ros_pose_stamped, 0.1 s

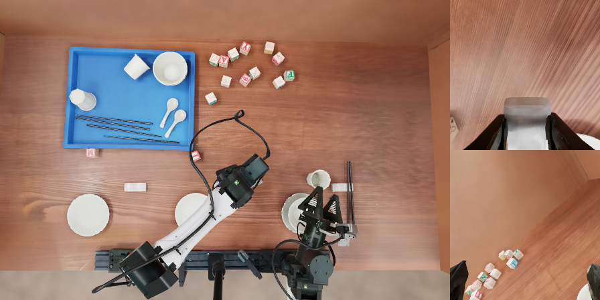R 234 -309 201, 94 -33 1, -25 -73 -63, 91. L 264 -45 84, 3 0 -100, -93 -36 -2, 28. Camera 296 -4 940, 8 -3 -100, 2 -100 3
right_pose: {position: {x: 0.2343, y: -0.3092, z: 0.2009}, orientation: {x: -0.614, y: 0.345, z: -0.699, w: 0.124}}
right_gripper: {position: 0.0910}
left_pose: {position: {x: 0.2637, y: -0.0449, z: 0.0842}, orientation: {x: -0.824, y: 0.566, z: -0.012, w: 0.007}}
left_gripper: {position: 0.0276}

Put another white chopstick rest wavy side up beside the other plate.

right_pose: {position: {x: 0.2343, y: -0.3092, z: 0.2009}, orientation: {x: -0.613, y: 0.345, z: -0.700, w: 0.124}}
left_pose: {position: {x: 0.2481, y: -0.0728, z: 0.0549}, orientation: {x: -0.772, y: 0.635, z: 0.015, w: 0.006}}
left_gripper: {position: 0.0000}
